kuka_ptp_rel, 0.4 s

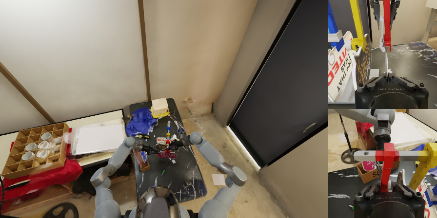R joints -8 48 -36 80 32 -20 -60, 534 -45 240, 6 76 -64, 100 -8 0, 25. L joints 22 -60 24 -55 -24 -4 71, 533 11 139, -6 -86 -50, -100 7 0, 3. Camera -47 -12 1398, 66 -1 -75, -1 -100 1

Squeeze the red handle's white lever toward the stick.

R: PTP_REL {A1 -0.01, A2 -0.02, A3 -0.02, A4 0.03, A5 -0.06, A6 0.18, A7 0.11}
R: GRIP(0.0)
L: PTP_REL {A1 0.77, A2 0.06, A3 -0.81, A4 0.53, A5 -1.81, A6 -2.01, A7 0.64}
L: GRIP(0.0)
